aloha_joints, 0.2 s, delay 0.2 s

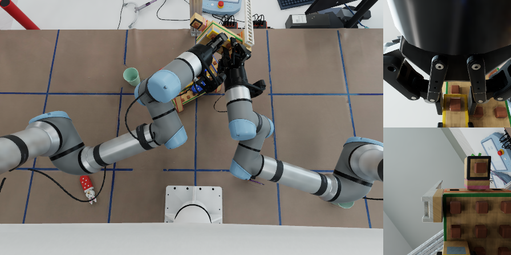R joints 27 -57 110 -51 32 166, 594 -120 440, 99 9 -7, -11 55 -83, 37. L joints -36 -145 -99 -124 -77 79, 595 -90 460, 73 -55 -41, -8 53 -84, 32. Camera 143 -10 1103, 24 2 -97, 1 -100 -2
[-0.636, -2.525, -1.724, -2.160, -1.342, 1.385, 0.36, 0.480, -0.994, 1.923, -0.891, 0.561, 2.903, 0.43]

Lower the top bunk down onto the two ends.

[-0.636, -2.525, -1.724, -2.160, -1.341, 1.385, 0.00, 0.481, -0.988, 1.920, -0.903, 0.556, 2.913, 0.00]
